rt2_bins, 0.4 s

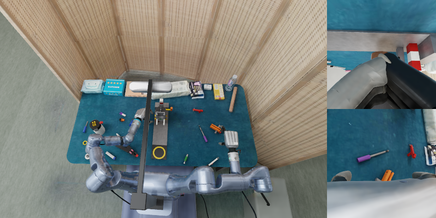R 325 -404 194, 45 40 -80, 87 0 49, 96, tips -13 75 142, -19 157 146, -29 85 92, -45 83 82, -60 78 70. L 478 67 86, 5 -76 -65, 100 6 0, 59, tips -1 85 126, 14 134 146, 19 65 66, 34 65 59, 50 71 53. Camera -83 -48 1322, 46 2 -89, 5 -100 0

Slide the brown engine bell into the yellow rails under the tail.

0 128 128 128 128 128 128 0 128 128 128 128 128 128 128 128 128 128 128 128 128 128 128 121 131 133 74 132 140 45 128 124 132 127 133 128 128 128 128 128 128 128 128 128 128
